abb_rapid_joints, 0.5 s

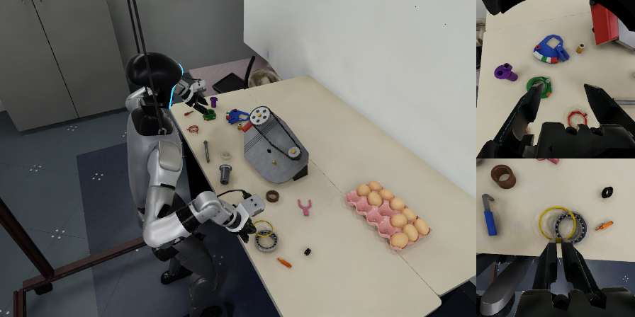R joints 20 -51 -47 -39 65 77 4, 189 -290 58, 60 5 -80, 12 -99 3, 7. L joints 4 64 33 -10 -41 55 -34, 251 333 83, 69 -18 -70, -24 -97 1, 66. Camera -68 -805 863, 28 68 -67, 93 -38 0
T_ROB_R: MoveAbsJ [20.1,-50.8,-46.8,-39.1,65.2,77.2,3.9], vmax, fine, tool0;
T_ROB_R: g_MoveTo 6.9;
T_ROB_L: MoveAbsJ [4.0,64.1,32.6,-10.3,-41.2,55.3,-34.1], vmax, fine, tool0;
T_ROB_L: g_MoveTo 66.1;

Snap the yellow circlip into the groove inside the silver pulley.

T_ROB_R: MoveAbsJ [29.8,-47.9,-51.8,-36.6,61.1,70.4,11.9], vmax, fine, tool0;
T_ROB_R: g_MoveTo 0.0;
T_ROB_L: g_MoveTo 66.0;
